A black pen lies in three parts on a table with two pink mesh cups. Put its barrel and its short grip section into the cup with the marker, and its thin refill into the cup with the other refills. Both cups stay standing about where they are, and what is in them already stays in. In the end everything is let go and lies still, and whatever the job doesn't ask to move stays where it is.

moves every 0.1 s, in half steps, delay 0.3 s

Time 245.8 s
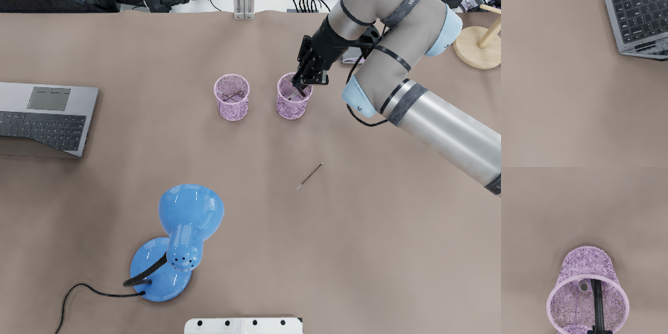C570 R525670365463593494517500402012 L290649302492600501595508469087

R498526496
R498524498
R498522498
R498520498
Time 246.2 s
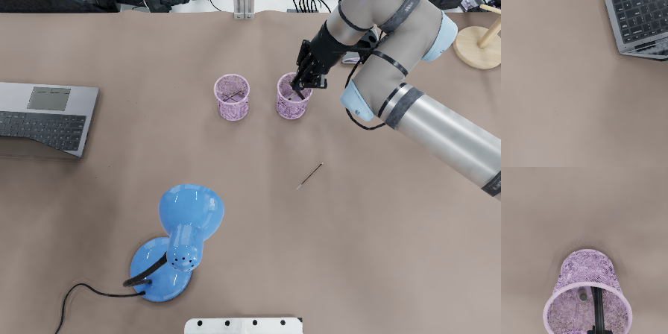C570 R525674365463593494517500402012 L290649302492600501595508469087

R498520496
R498518496
R498518496
R498514496
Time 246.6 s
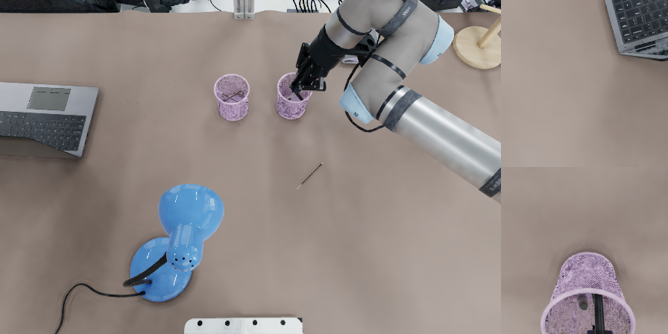C570 R525676365463593494517500402012 L290649302492600501595508469087

R498514496
R498512496
R498512498
R498512498
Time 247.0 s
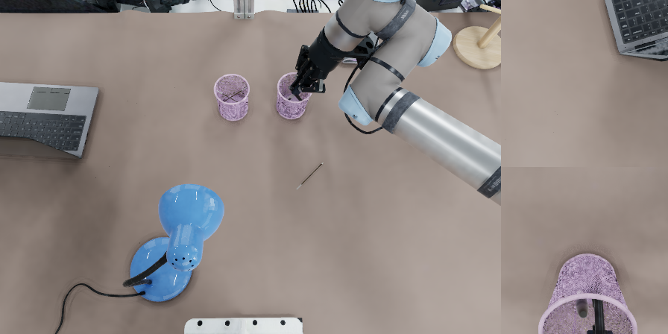C570 R525678365463593494517500402012 L290649302492600501595508469087

R498512498
R498512496
R498512496
R498512496
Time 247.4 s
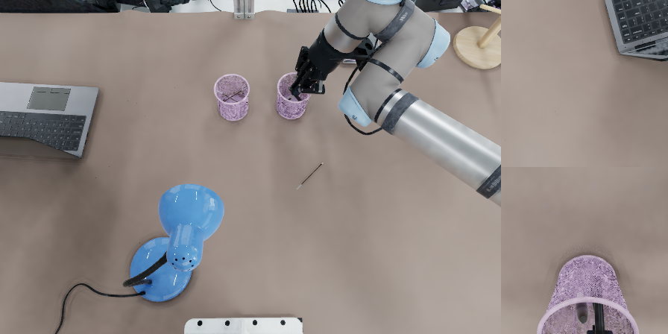C570 R525679365463593494517500402012 L290649302492600501595508469087

R498510496
R498510496
R498510496
R498510498
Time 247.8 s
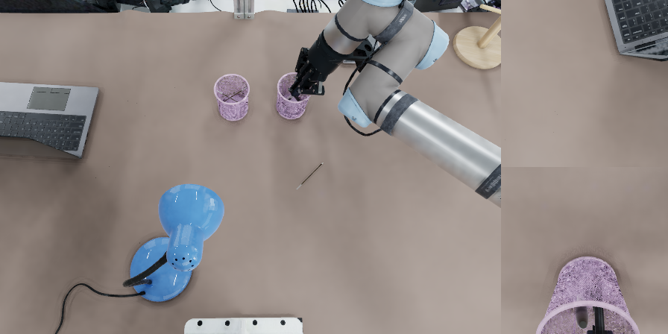C570 R525680365463593494517500402012 L290649302492600501595508469087

R498508498
R498506498
R498504496
R498504496
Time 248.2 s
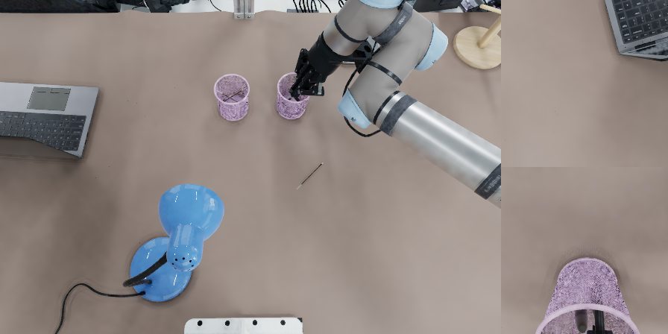C570 R525681365463593494517500402012 L290649302492600501595508469087

R498504496
R498502498
hold
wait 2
R500500500500500500514
